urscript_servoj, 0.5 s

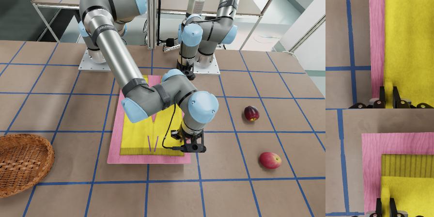R joints 121 -41 54 -105 -90 32, 626 154 101, 0 0 -100, -1 -100 0, 12. L joints -104 -80 -137 -53 90 -13, 300 164 101, -1 0 -100, -2 -100 0, 12. Camera 812 22 706, -50 6 -87, 2 100 6
servoj([2.1078, -0.7100, 0.9475, -1.8239, -1.5689, 0.5531]) # right
rq_move(221) # right
servoj([-1.8085, -1.4024, -2.3903, -0.9260, 1.5743, -0.2221]) # left
rq_move(221) # left

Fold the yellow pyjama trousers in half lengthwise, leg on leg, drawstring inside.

servoj([2.0980, -0.7572, 0.9224, -1.7515, -1.5688, 0.5433]) # right
rq_move(255) # right
servoj([-1.8394, -1.3396, -2.3064, -1.0705, 1.5745, -0.2529]) # left
rq_move(255) # left
